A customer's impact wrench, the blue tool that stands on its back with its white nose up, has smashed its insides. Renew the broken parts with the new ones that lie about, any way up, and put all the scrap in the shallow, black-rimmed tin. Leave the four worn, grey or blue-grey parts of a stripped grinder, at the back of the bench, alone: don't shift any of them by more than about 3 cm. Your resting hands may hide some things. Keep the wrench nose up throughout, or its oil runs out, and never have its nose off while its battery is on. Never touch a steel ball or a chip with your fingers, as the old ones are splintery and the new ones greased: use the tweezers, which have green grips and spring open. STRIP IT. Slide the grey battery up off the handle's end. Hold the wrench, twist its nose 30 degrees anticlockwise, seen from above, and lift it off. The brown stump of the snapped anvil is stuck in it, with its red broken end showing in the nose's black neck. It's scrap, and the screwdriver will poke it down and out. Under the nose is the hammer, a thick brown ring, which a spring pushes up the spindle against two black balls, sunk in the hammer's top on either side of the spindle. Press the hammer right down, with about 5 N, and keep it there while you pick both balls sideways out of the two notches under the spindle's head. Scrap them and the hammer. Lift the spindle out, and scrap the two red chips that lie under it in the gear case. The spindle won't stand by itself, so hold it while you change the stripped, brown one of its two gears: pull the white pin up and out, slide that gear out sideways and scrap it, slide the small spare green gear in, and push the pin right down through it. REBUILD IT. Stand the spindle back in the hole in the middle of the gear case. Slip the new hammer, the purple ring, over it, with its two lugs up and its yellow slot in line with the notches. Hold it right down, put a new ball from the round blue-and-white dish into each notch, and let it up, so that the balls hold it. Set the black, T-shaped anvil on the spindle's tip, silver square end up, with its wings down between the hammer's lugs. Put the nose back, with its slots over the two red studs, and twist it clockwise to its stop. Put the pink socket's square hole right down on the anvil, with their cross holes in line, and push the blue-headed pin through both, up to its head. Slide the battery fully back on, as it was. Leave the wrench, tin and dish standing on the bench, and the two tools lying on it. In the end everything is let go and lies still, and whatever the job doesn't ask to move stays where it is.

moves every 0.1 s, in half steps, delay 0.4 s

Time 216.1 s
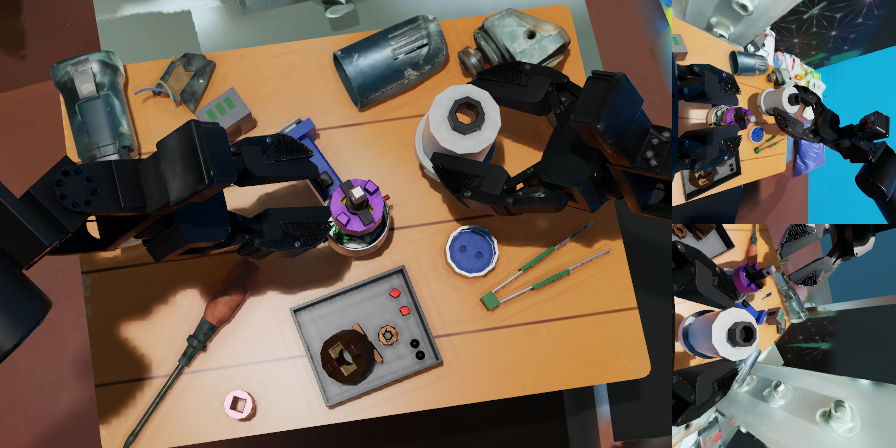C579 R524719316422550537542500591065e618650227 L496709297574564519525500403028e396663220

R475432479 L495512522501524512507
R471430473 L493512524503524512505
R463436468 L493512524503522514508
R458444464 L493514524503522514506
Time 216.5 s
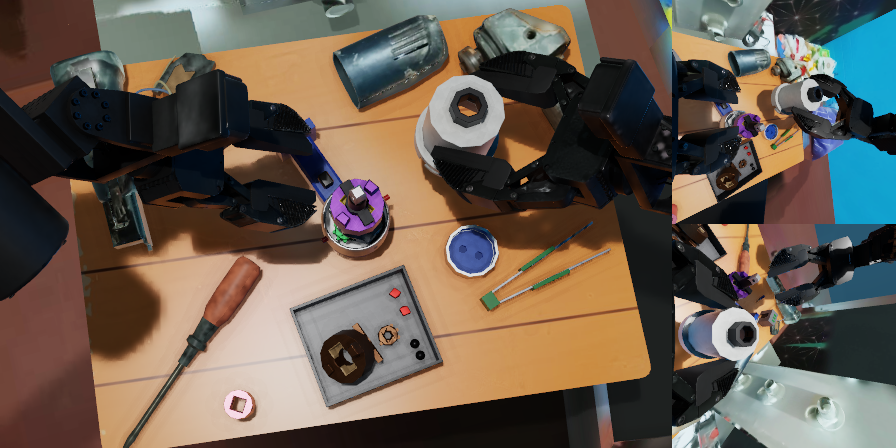C579 R524711315422550537543500590065e620647226 L494712301571571507509501400034e398659231

R452450458e504500494 L497512524503524512505
R448460458e498508498 L495514522503524512507
R440472455 L495514524505524512506
R442480453 L493514522505522512505
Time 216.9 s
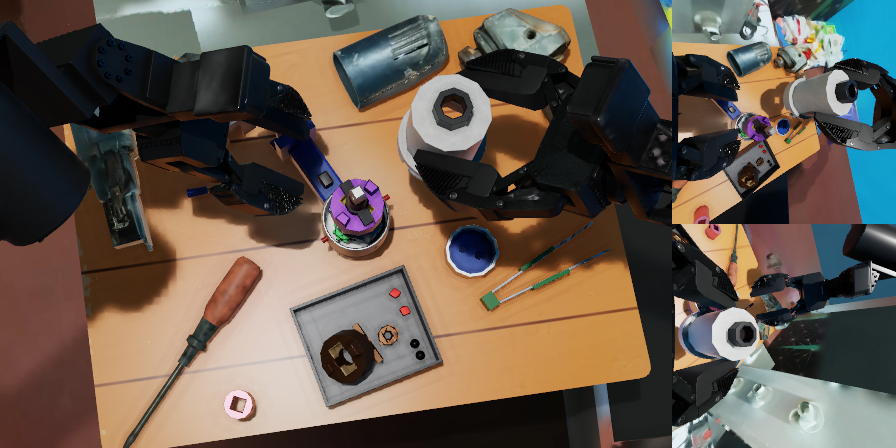C579 R519698311422550537543500590065e623642225 L492716304564577495492501400041e402657240

R448500464 L493516524505526514508
R453520476 L493520528507532518507
R471546485 L493522532509536518505
R492558492 L493524530509536516500
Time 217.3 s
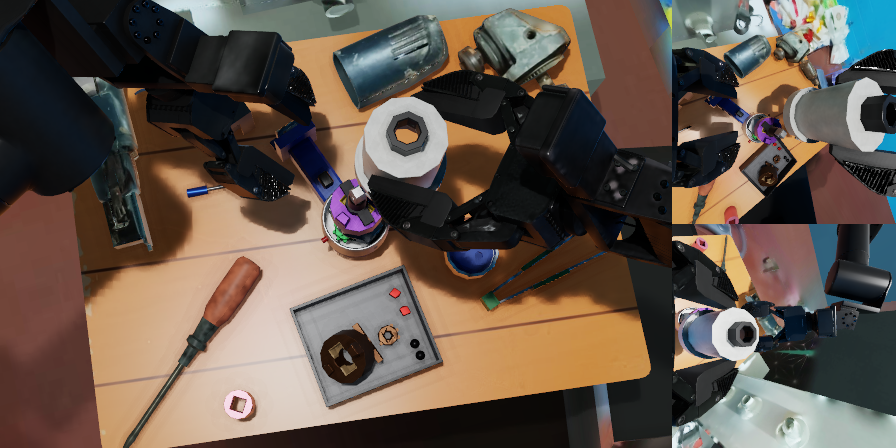C579 R508690302422550538543500590065e622643226 L491720308554583485472501404050e408655249

R502562498 L491524528511534516500
R500554496 L493522526511530514500
R500538496e491522486 L495514520506520510500
R500520496e495514488 L495514516506520510500
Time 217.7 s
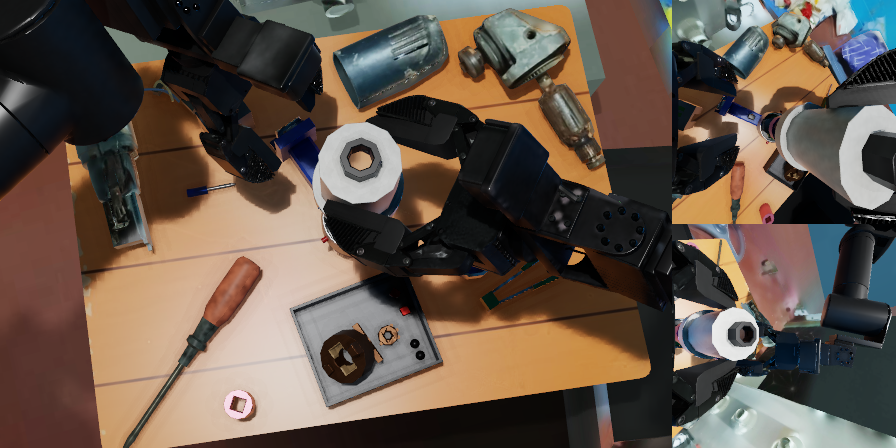C579 R500694299421549537542499591065e619647227 L490724313540589478451501413056e416653257

R500506498 L495516516508522510500
L497516516508522510500
L499508512506512506500
L500506508504510504500
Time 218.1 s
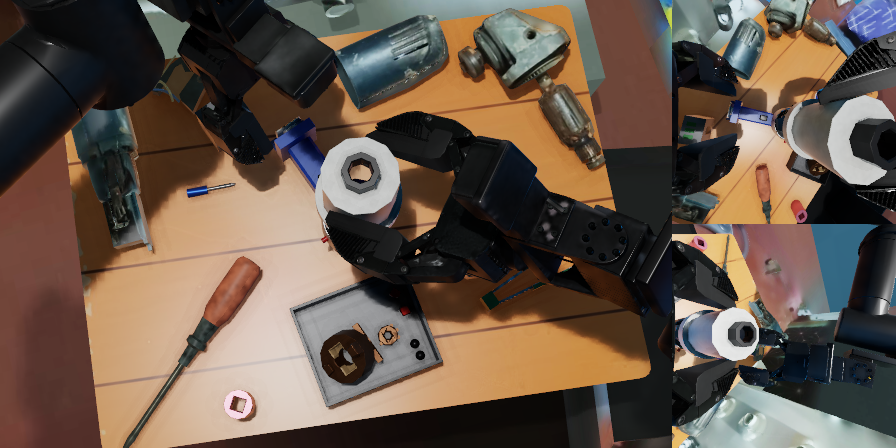C579 R500703299422550537542500591065e617651226 L488729317528593477435501424056e424651262

L498508506504510504500
L500508508506512504500
L500508508506512504500
L500508506506512504500
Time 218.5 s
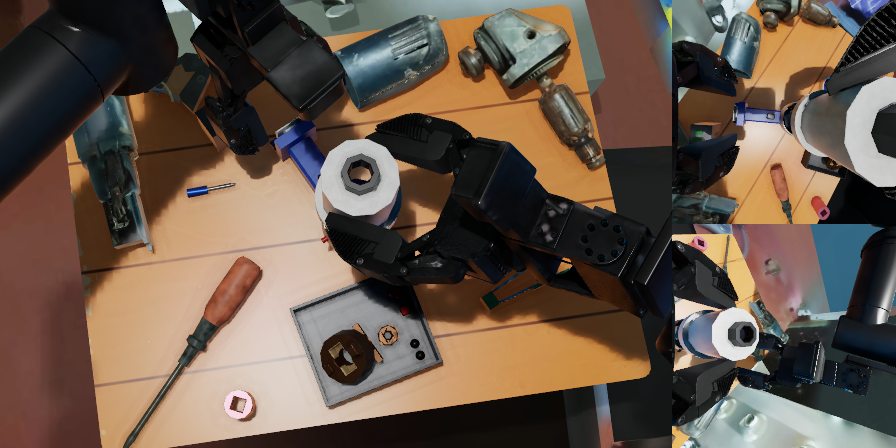C579 R500704298422550537542500591065e617652225 L488732319520595478426500432056e429649265

L500508506504510504500
L500504506502506502500
L500498504
L498496504
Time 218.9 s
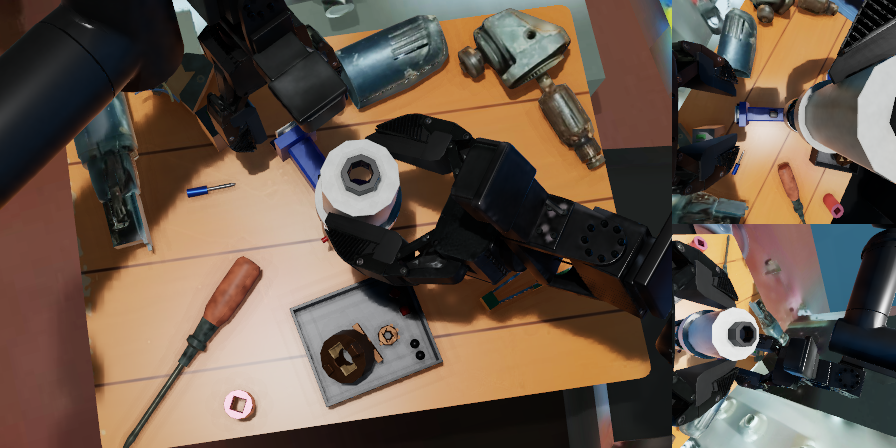C579 R500704298422550537542500591065e617652225 L487734320516597480421500438056e431649266

L498496504
L500498504
L500498504
hold
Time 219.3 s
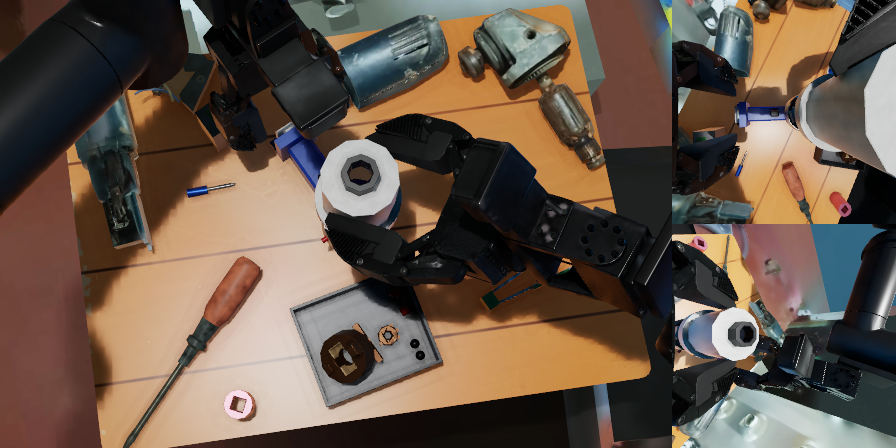C579 R500704298421550537542500591065e617652225 L488736320514597480418500442056e433648267

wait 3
R500520500 L502516496
R500536500 L504528494
R500538496 L504528490
R498530496 L502524490
R498526498 L502522492
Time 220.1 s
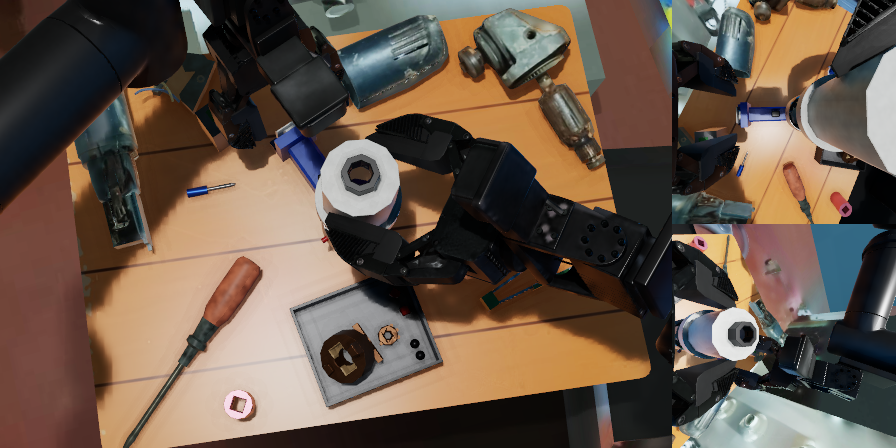C579 R500704299421550537542499591065e617652225 L488735320514597481418500442056e433648267

R498524496 L502520492
R498520496 L502518494
R496516498 L502514494
R498514498 L500512494
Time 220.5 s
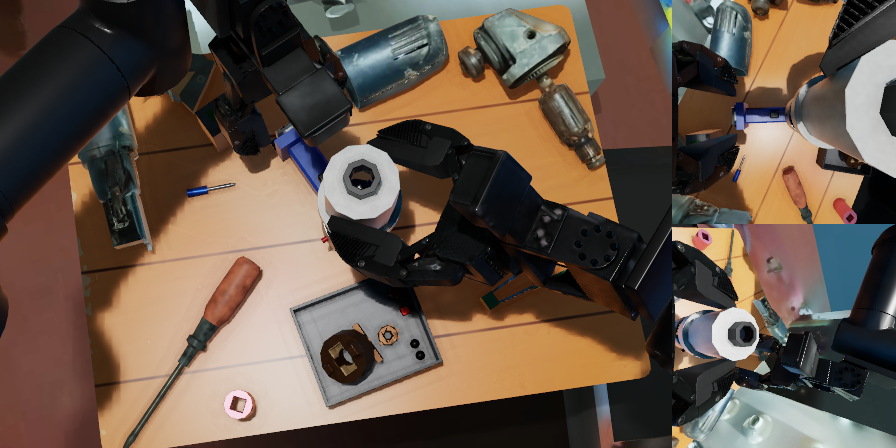C579 R501710299422550537543499590065e616654225 L488740320514597481418501442056e435650266

R498508498 L500512494
R498502498 L502514494
R496500498 L502516494
R496500498 L502512494
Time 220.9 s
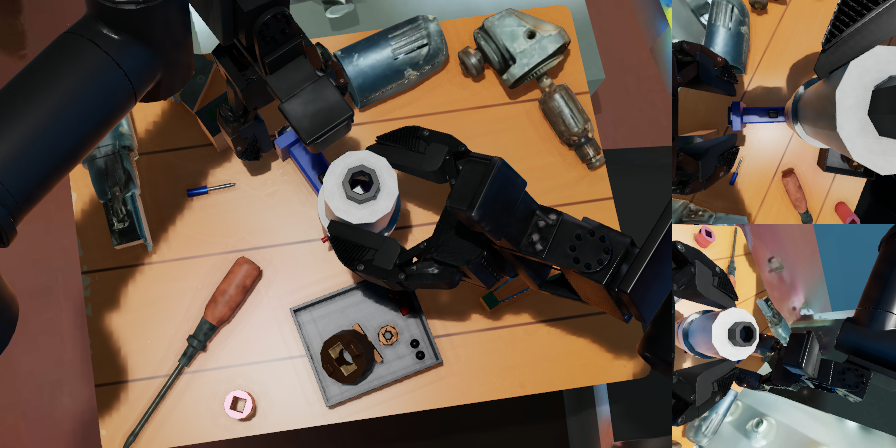C579 R501713299422550537543500590065e615655224 L489742319514597481418501442056e437650266

R498500498 L500508496498500500474
L500504496498500500474
L500502498500500500479
L500500498500500500487
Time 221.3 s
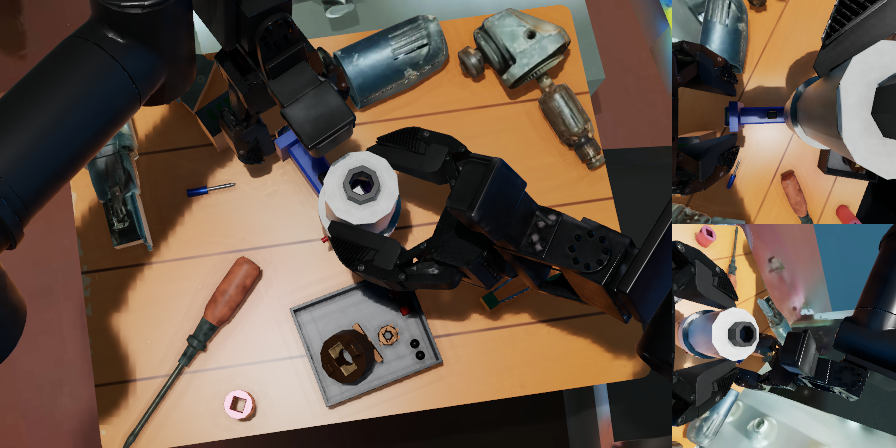C579 R501714299422550537543500590065e615656224 L489744319514597481418501442056e438651266

L500500498500498500487
L500502498500498500487
hold
hold
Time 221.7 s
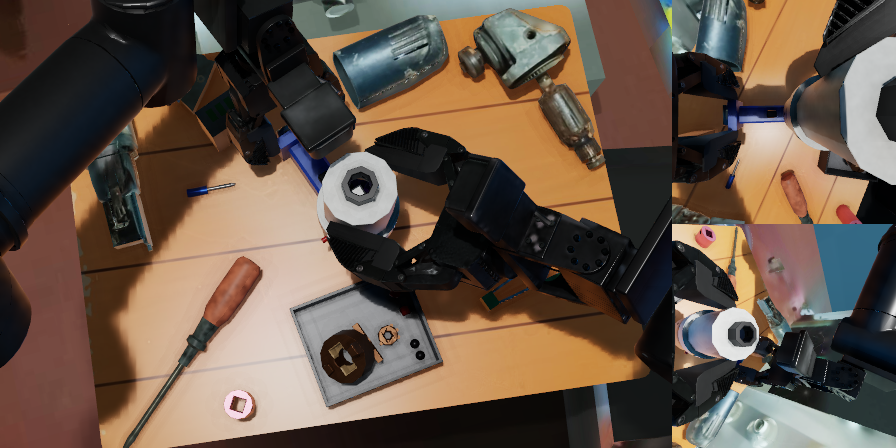C579 R500714299422550537542500591065e615656224 L489745318514597481418500442044e438651266

hold
hold
R498504498
R498510498
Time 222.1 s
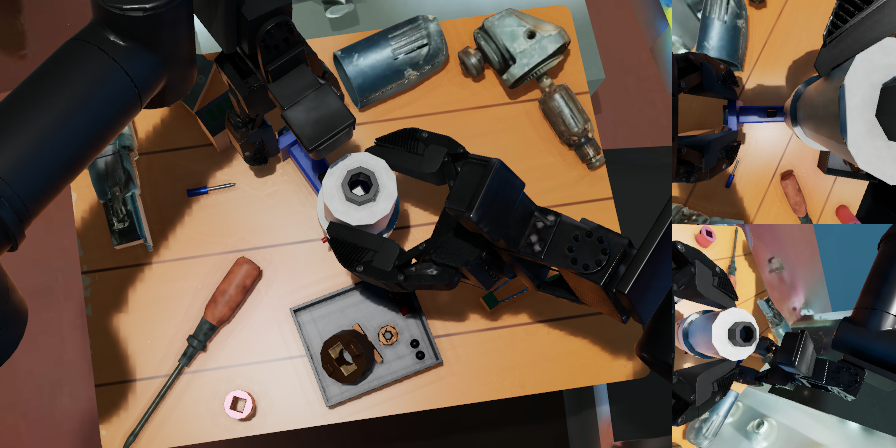C579 R500714299422550537542500591065e615656224 L489745318514597481419500442044e438651266

R498512500
R500514500
R500514500
R500512498
R498512498
R498512500
R498512500
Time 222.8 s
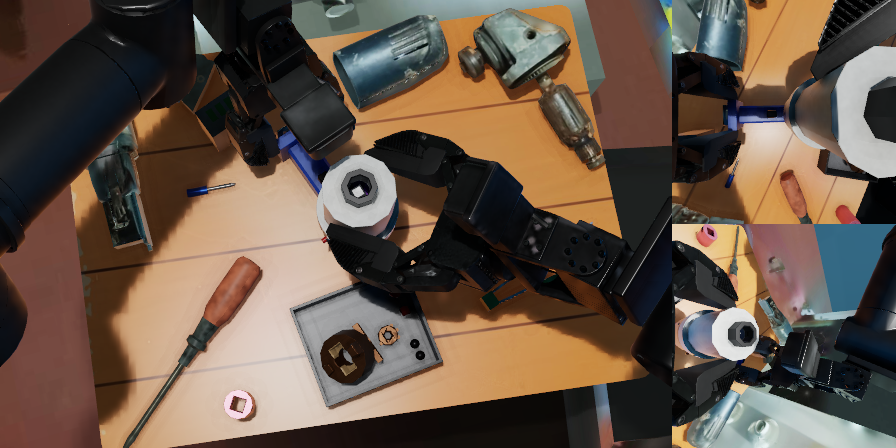C579 R500716299422550537542500591065e614656224 L489745318514597481419500442044e438651266

R500514500
R498514500
R500514500
R500514500
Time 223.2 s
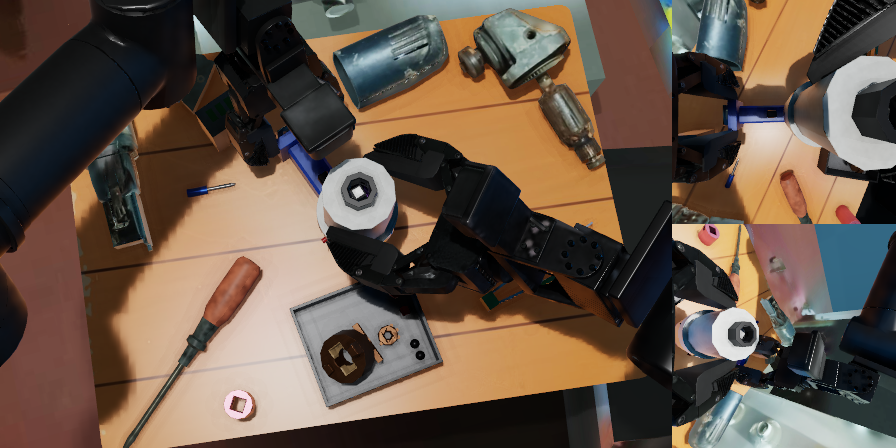C579 R500719298422550537542500591065e614657224 L489745318514597481419500442044e438651266

R500514500
R498512498
R498512498
R498514500
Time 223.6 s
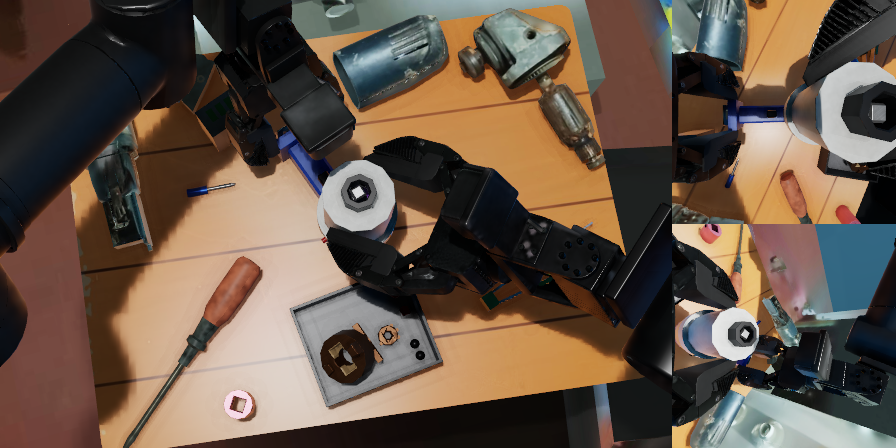C579 R500721299422550537542500591065e613658224 L489745318514597481419500442044e438651266

R500510500
R500510500
R500512500
R500512498
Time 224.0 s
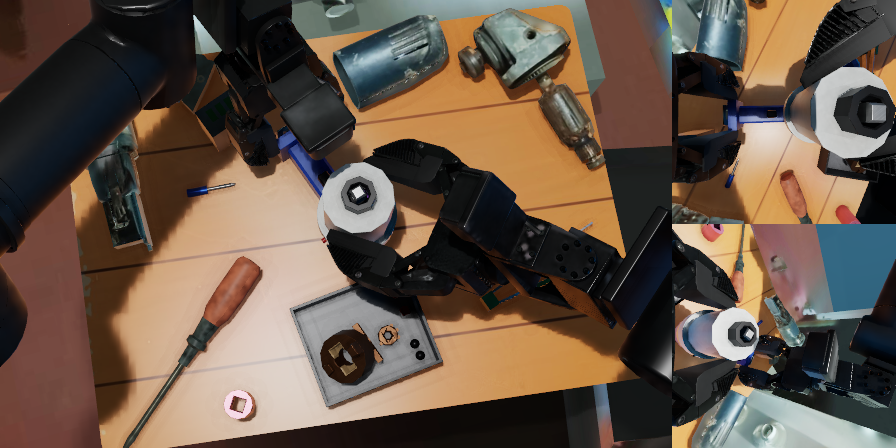C579 R500723299422550537542500591065e612659224 L489745318514597481419500442044e438651266

R500510500
R500514500
R500512500
R500506498
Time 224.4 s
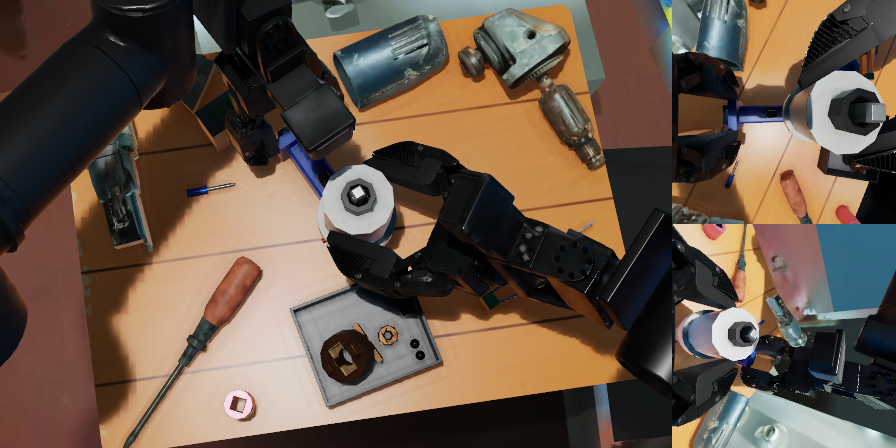C579 R500725299421550537542500591065e612660223 L489745318514597481419500442044e438651266

hold
hold
hold
R500502502500512500490
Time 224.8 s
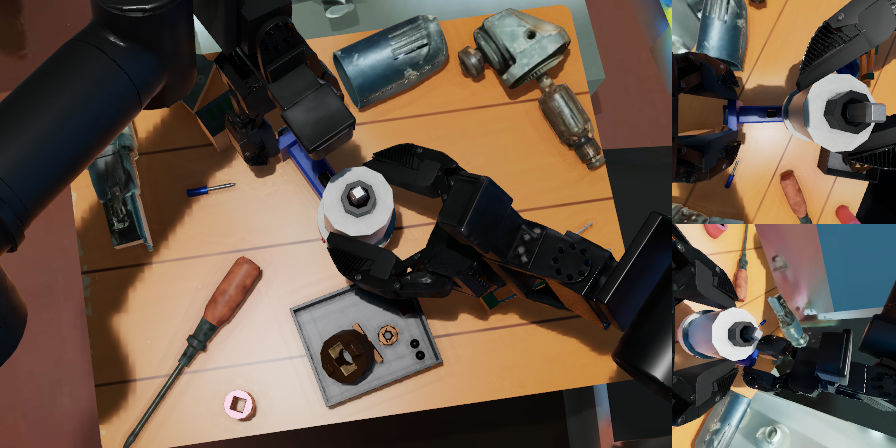C579 R500727299421550537542500591065e611661223 L489745318514597481419500442044e438651266

R502502504500524500490
R502502502500528500490
R502502502500528500490
R502502502500528500490
R504502502500528500490
R504502500498526500490
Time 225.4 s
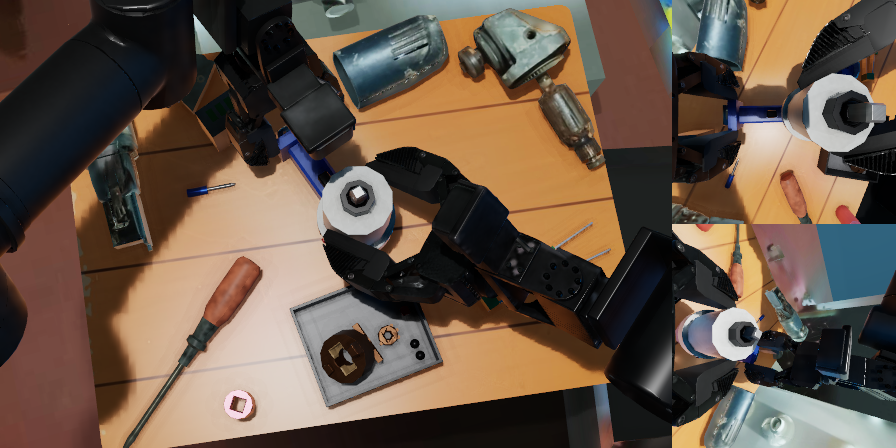C579 R500727299426549545552499585065e611662221 L489745318514597481419500442044e438651266

R502502500498524500490
R502502500500524500490
R502502500500524500490
R502502500498520500490
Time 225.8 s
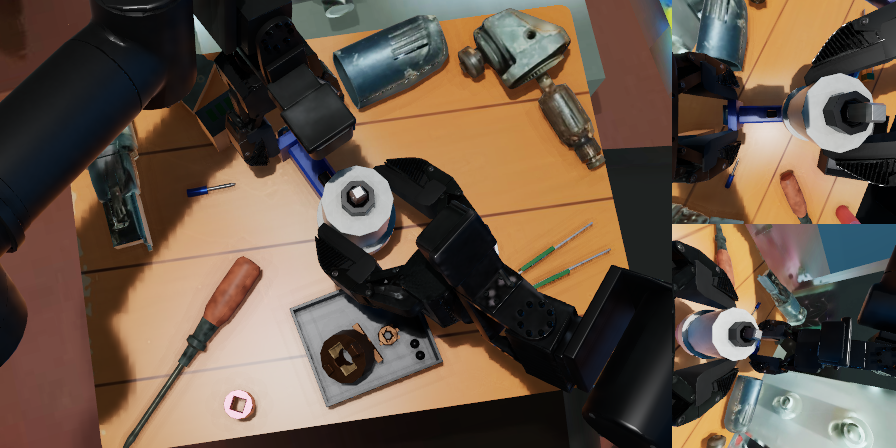C579 R501727300436549560568499573065e609665217 L489745318514597481419500442044e438651266

R502502500498514500490
R502502500498512500490
R502502500500512500490e483516483
R500500500500500500490
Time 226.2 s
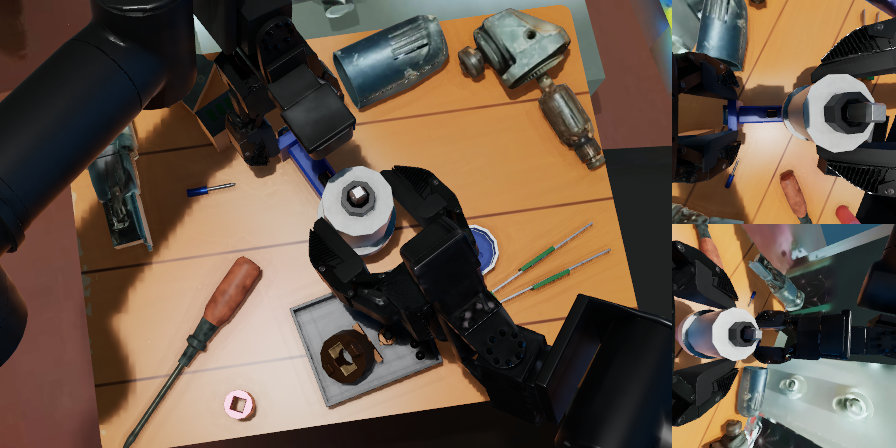C579 R502727301447549570579499561065e606669214 L489745318514597481419500442044e438651266

R500500500500500500490
hold
hold
hold
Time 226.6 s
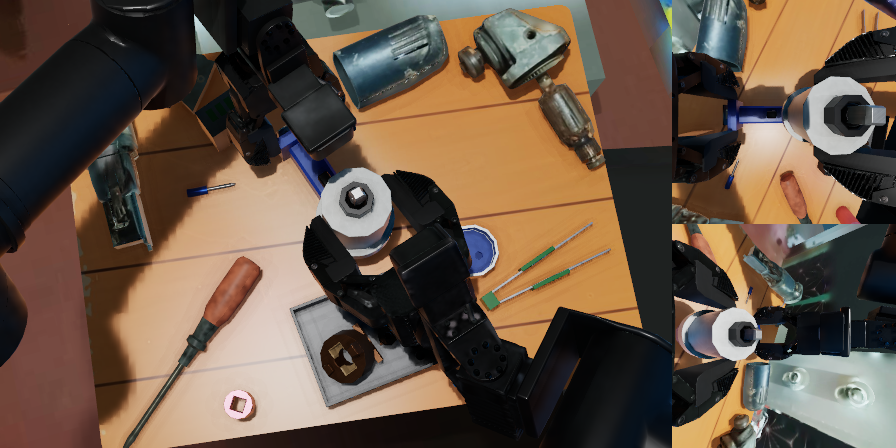C579 R502727301452549573584500555065e603671212 L489745318514597481419500442044e438651266

hold
R500500500500500500517 L500500500500500500514
R500500500500500500517 L500500500500500500514
R500500500500500500515 L500500500500502500512
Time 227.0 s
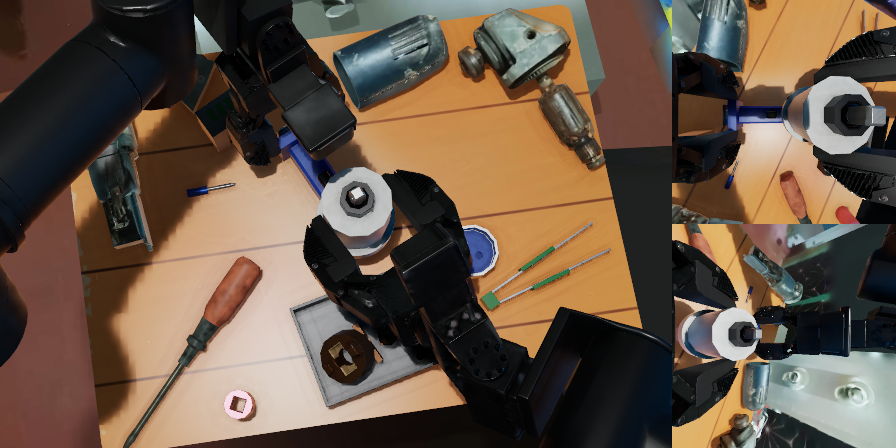C579 R502727301452549573584499555065e603671212 L489745318514597481419500442044e438651266

R500500500500500500508 L498498502500502500506
L500496504
L500496504
hold
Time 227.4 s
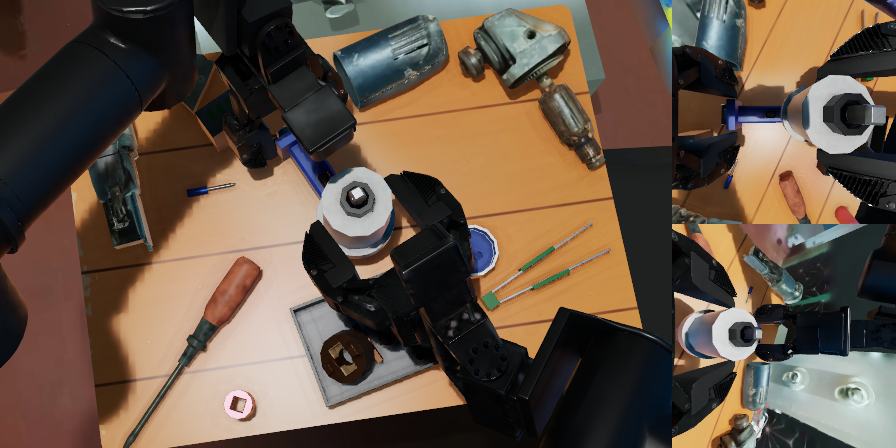C579 R502727301452549573584499555076e603671212 L489746318514597481419500442053e438651266

hold
L498478504
L496458506
R508488490 L491446486502492500500
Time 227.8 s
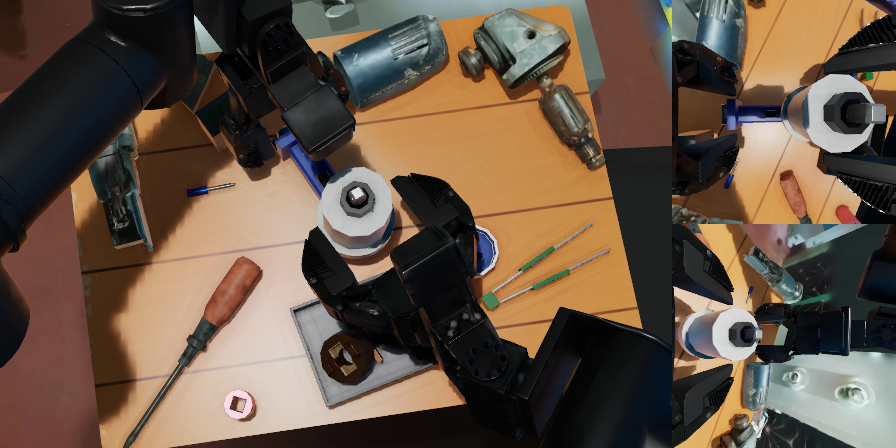C579 R502727301452549573584499555082e603671212 L489745318514597481418500442057e438651266

R515476477 L486448461504484502500
R515476477 L488466452502486502500
R513474475502498502500 L489482442500488502500
R517472473502496502500 L489488432502484502500
R521468469504496502500 L485492423502484504500
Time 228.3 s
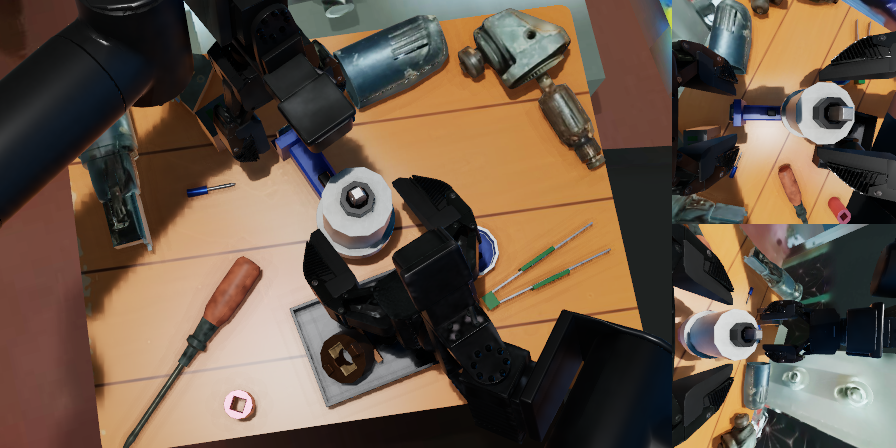C579 R503725299453549573584499555082e605671211 L488737317514597482421500439057e430650264

R511476481 L492498448500490502500
R505484488506490506500 L492498450500490502494
R506482490510484510500 L487496440502484502494
R513486487512482509500 L487498423502484502495
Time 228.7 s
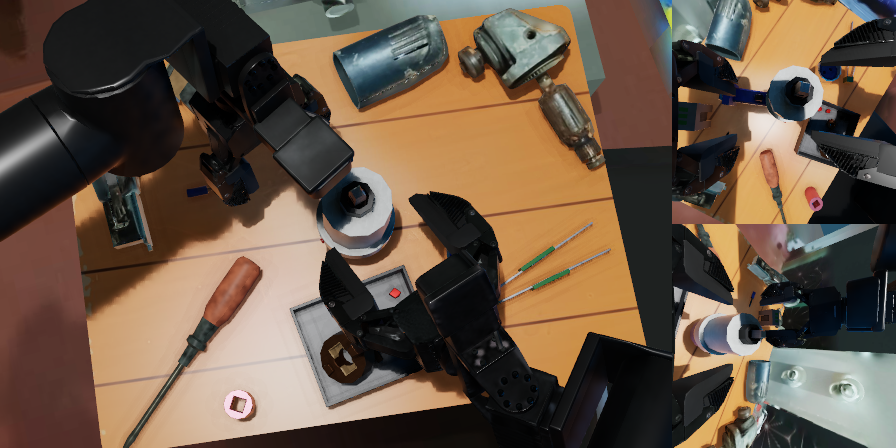C579 R506720294451548573583499556082e610667208 L485732305513598485428499430057e416653257

R508496490506488506500 L492500448502490502500
R510496494506488506500 L492502448502490502494
R508486492510484510500 L487502436502484504494
R514486491512482509500 L487504421500482504495
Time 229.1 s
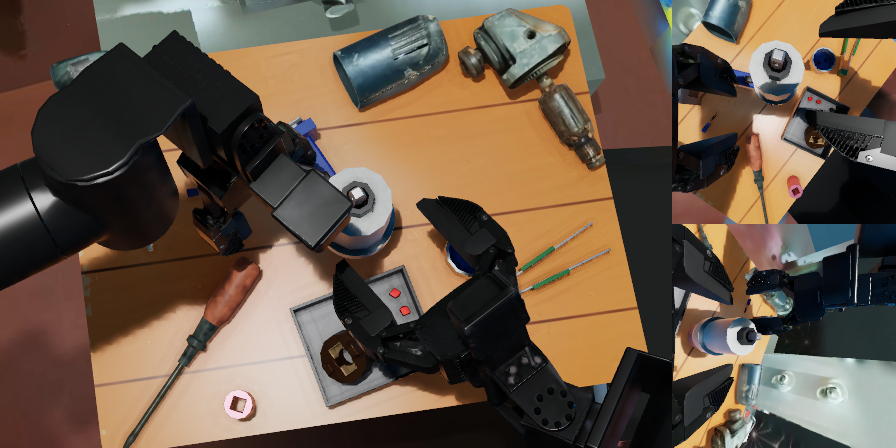C579 R507716292444542572579500561082e615663206 L483731296513598488434499425054e409654251

R510494492506490506500 L494502446500490502500
R510494494506490506490 L492504446500490502495
R508486492508484510490 L487504436502486502500
R514486493510482510491 L488506418500484502500
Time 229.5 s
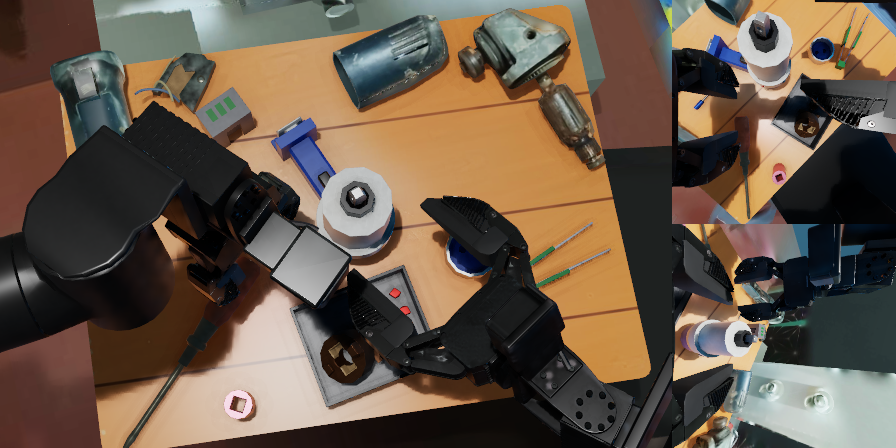C579 R508712290434533568572500570082e618659204 L481731285512599491442500418048e404656245

R512494497506490506495 L494506446500490502500
R510492498506490508494 L494508446500490502500
R508484492509484512495 L487508436500484504500e495506484
R512484493509482512500 L488512416498484504500e497510480
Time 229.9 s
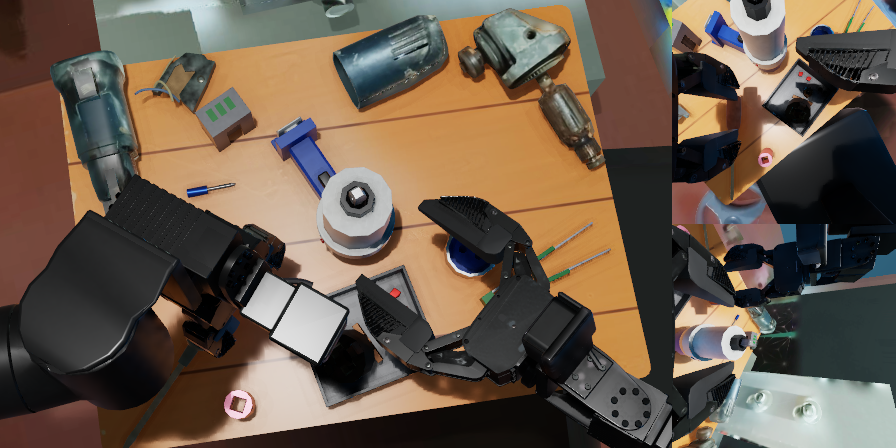C579 R509709288425524562564500577077e620657203 L479731274511599494451500413044e400657239

R508492500504490506500 L494508446500492502500
R510484500507486512490 L496518450500490502500
R508470492511474520491e484520503 L492526448502484504500
R516472495513474521483 L496522454498492502500
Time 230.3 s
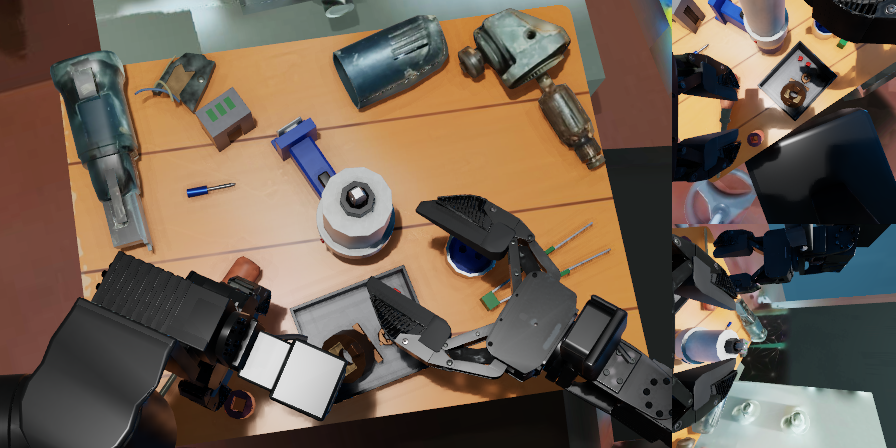C579 R510706286418516554555500583069e621656203 L477732263510599496460500408043e399659235

R518472495511474522487 L501510478
R516472491509474522485
R514470495507474524490 Le499510484
R510470492505472524494 Le501510480
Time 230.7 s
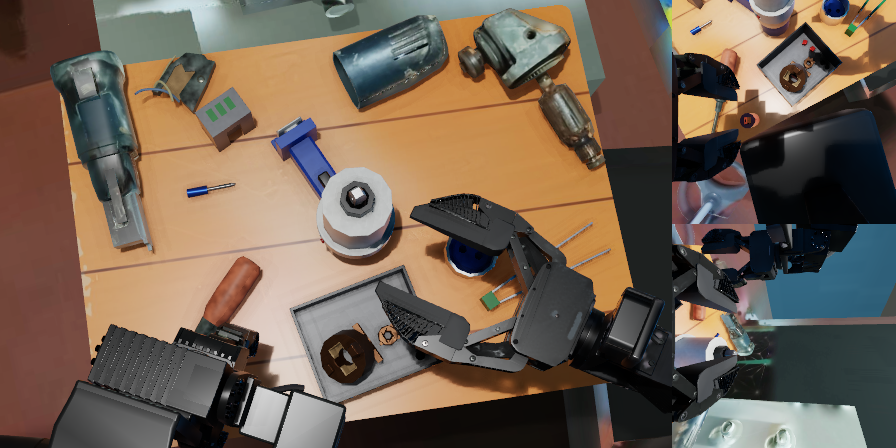C579 R511701283408502540540500592060e618659204 L475735251508600498470501405043e400662231

R508472492505472522500
R506486498505486512500
R502488496503488512500
R502484490501482514500
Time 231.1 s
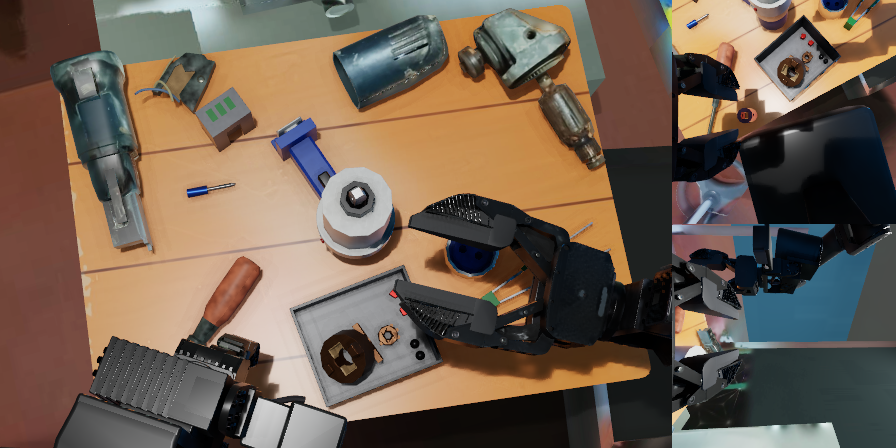C579 R513694280404485523523501597045e614664207 L475736250508600498469500405043e400663230

R500482492501484514500
R502492498500492508500
R498496496500492506500
R496494494500490508500 Le499506488
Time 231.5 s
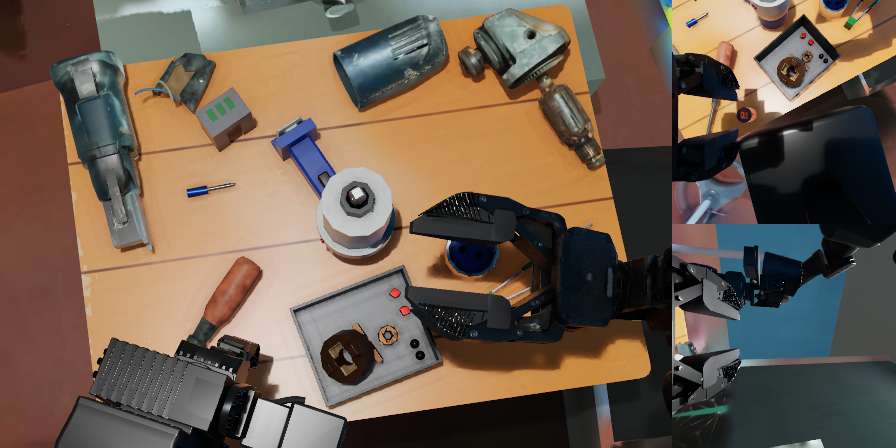C579 R514689278404471506506500600043e608668212 L475736250508600498470500405043e400663229

R494492494500490510500 Le499506486
R494494494500490508500
R494496494498488508500
R496496498498492506500
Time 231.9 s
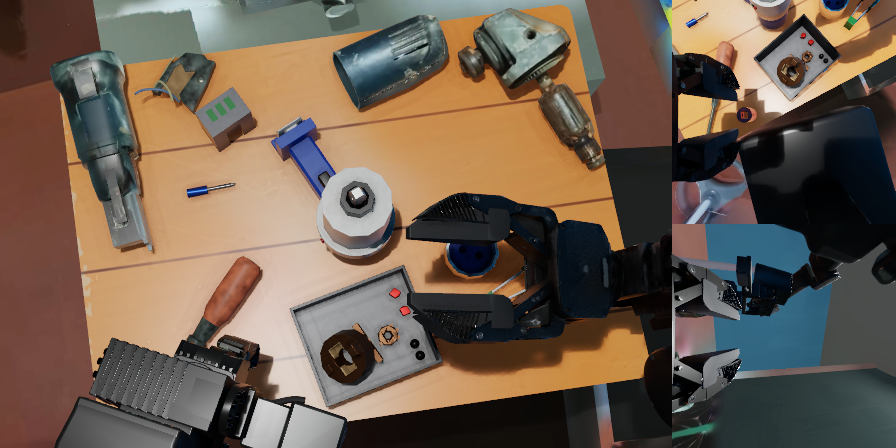C579 R514687277406465499499500600043e604670214 L475736250508600498470500405043e400663228

hold
hold
hold
hold
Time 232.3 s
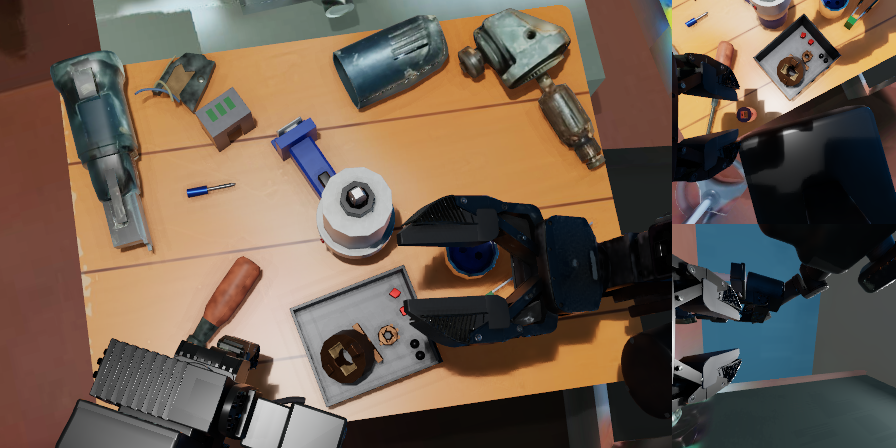C579 R513685275409459491491500600043e600672216 L475736250508600498470500405043e400664227

hold
hold
L500516500
L500530500
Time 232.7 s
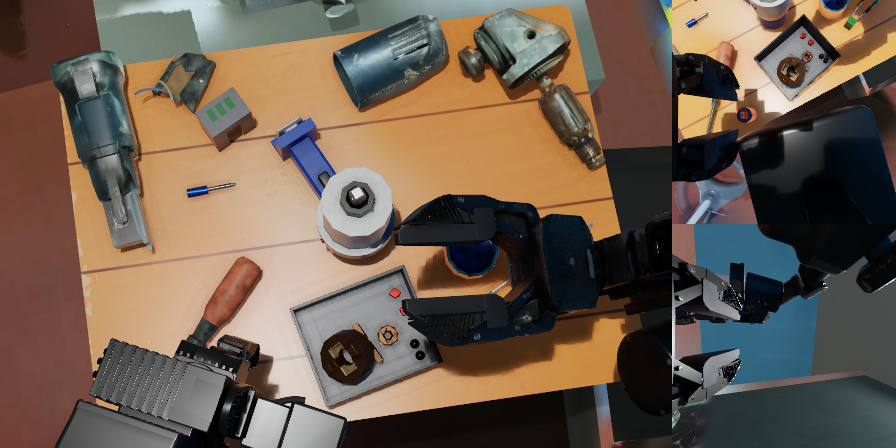C579 R512685275410458491490500599043e599672217 L475736250508600498470500405043e400664227

L498528496
L500522498
L502520498
L502518498
L500516498e501508482
L500512500e501508484
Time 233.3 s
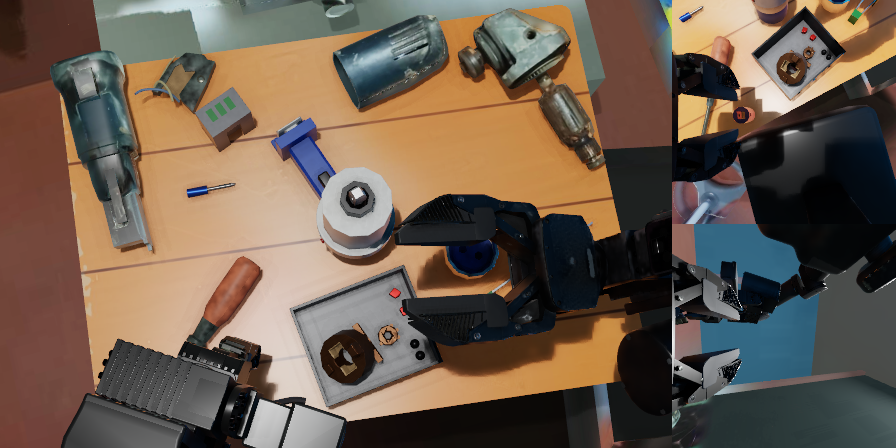C579 R512685275410458491490500599043e599672217 L475741250508600498470500405043e400665225

L500512498
L502512500
L502512498
L500508500
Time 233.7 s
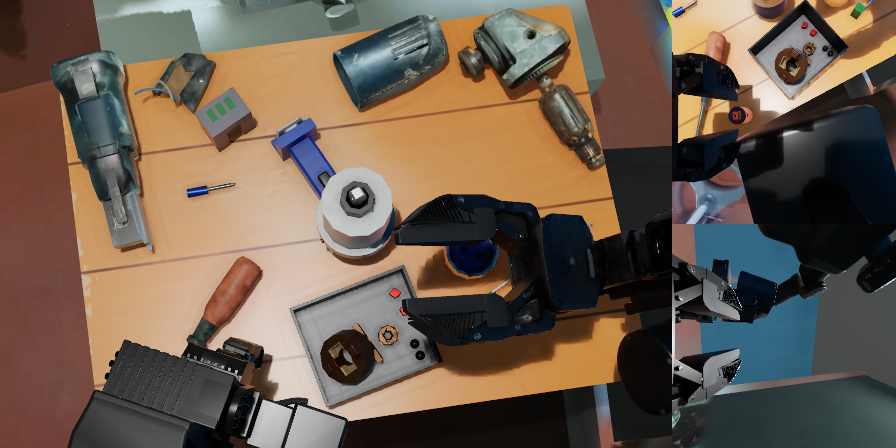C579 R512685275410458491490500599043e599672217 L475744250508600498469501405043e401666223

L500504500500498500472
L500502500500498500472
L500500500500500500478
L500500500500500500488
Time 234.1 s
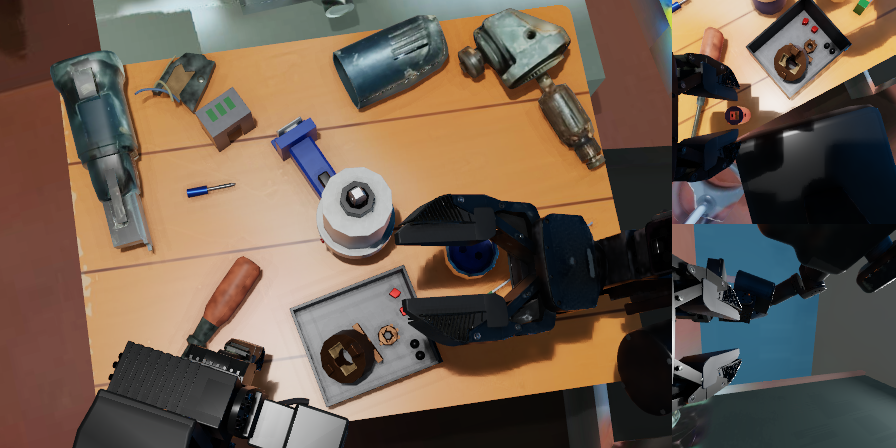C579 R512685275410458491490500599043e599672217 L476746250508600498470500405043e402667222

L500500500500500500488
L500500500500500500488
hold
hold
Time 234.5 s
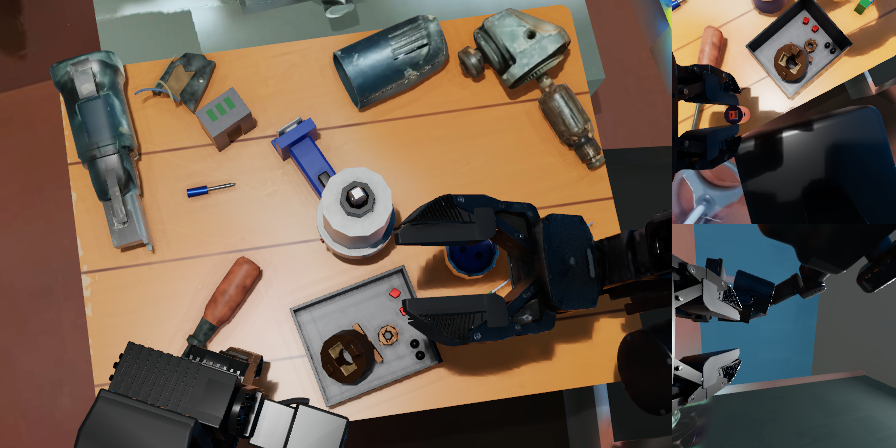C579 R512685275410458491490500599043e599672217 L476747250508600498470500405028e401667222

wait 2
L500480500
L500462500
L504446506499498488490
L504442508495496476490
L505446512493492468490
L507452516490490464490
L505454518490490462490
L503454522492490464490
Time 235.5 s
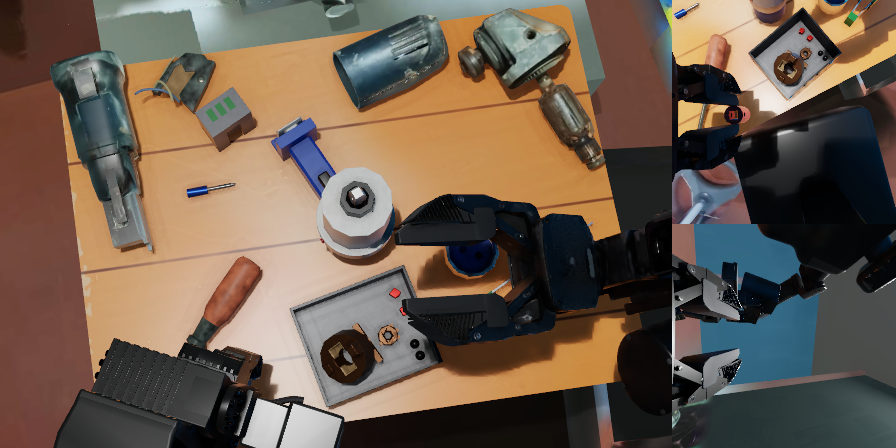C579 R512685275410458491490500599043e599672217 L476741249511599497471500404028e400666222

L503456520492490464490
L505458520492490464490
L501460520492490464490
L503460520494490464490
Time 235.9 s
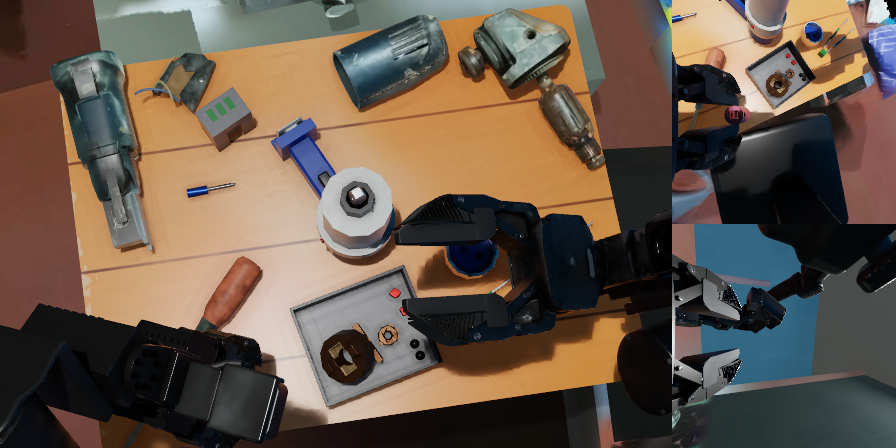C579 R512685275410458491490500599043e599672217 L479730252539592491476500403028e388656213

L503462520494490464490
L505462520494492462490
L505462520494492462490
L507462520494490462490
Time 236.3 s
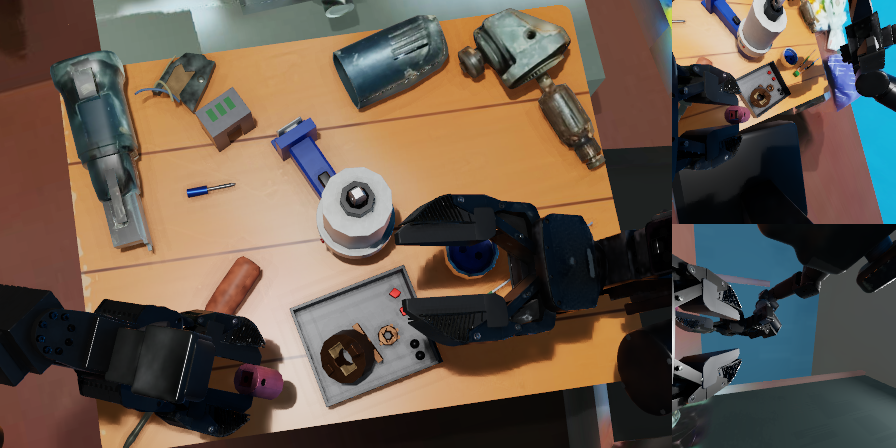C579 R512685275410458491490500599043e599672217 L481721255560579489482501402028e382648207

L509462518494490462490
L509462518496490462490
L511462520496492462490
L511460520496492462490
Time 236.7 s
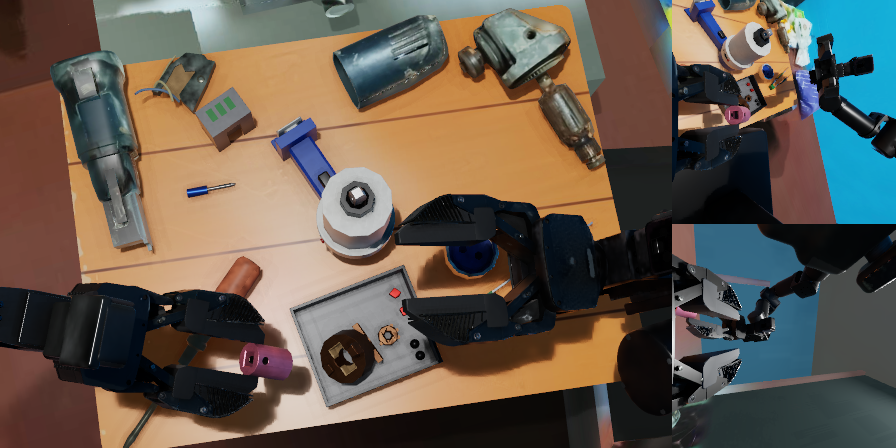C579 R512685275410458491490500599043e599672217 L483713259580560491487501401028e381645202

L513458521498490462490
L513458519500490462490
L515460519500492462490
L515460521500492460490
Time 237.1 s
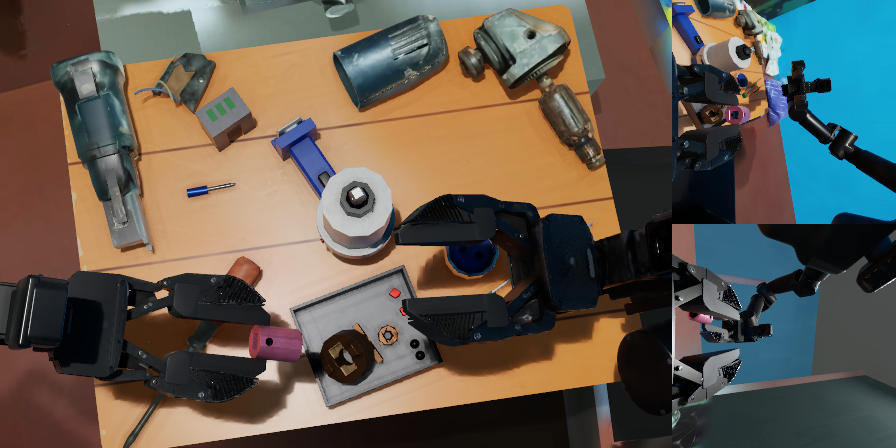C579 R512685275410458491490500599043e599672217 L485703263595532495494500400028e385653197

L517460521500492460490
L517460519502490462490
L517458519502490462490
L519460519502492460490
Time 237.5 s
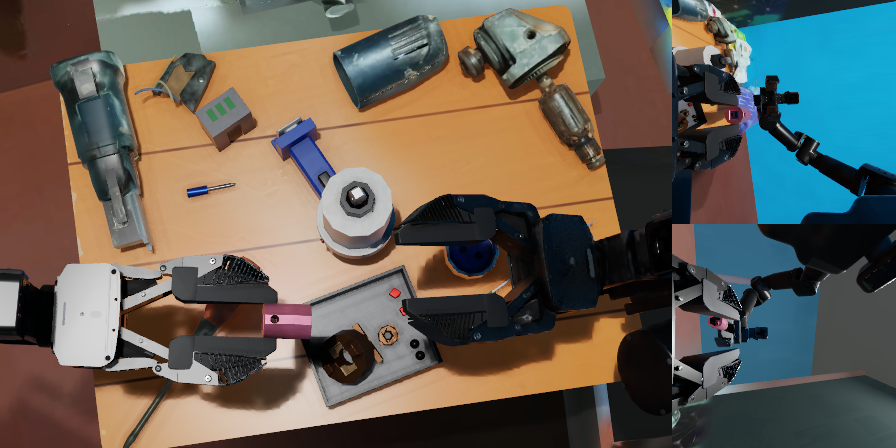C579 R512685275410458491490500599043e599672217 L488696266600509500500500400028e392661194

L523462517504492460490
L529464517504492460490
L518478509503496478490
L508492504502498494490
